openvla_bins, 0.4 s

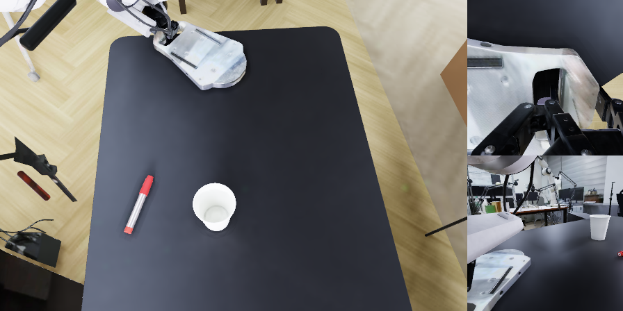R -210 -360 1097, 3 33 94, -80 -56 22, 41. Camera 836, 0 -45 -89

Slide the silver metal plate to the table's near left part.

133 161 111 127 126 125 2
